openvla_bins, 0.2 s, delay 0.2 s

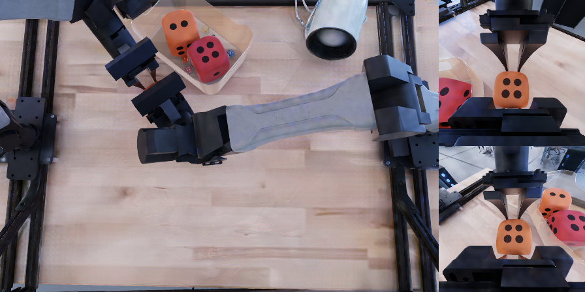R -105 -62 647, -46 -51 73, 81 -58 10, 24. L -165 -145 662, 42 65 64, -80 60 -8, 25. Camera 695, -1 -12 -99

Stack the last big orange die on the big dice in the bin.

128 124 100 128 128 128 85 127 125 99 127 126 128 85
